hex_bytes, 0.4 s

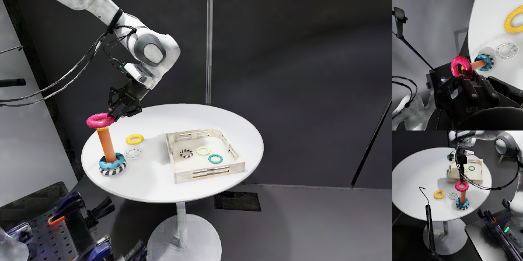R -309 303 656, -68 70 -23, 65 72 25, 27. Camera 530, 0 49 87, 100 1 0

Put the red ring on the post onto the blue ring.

80D8068127F37FD7F5FFF
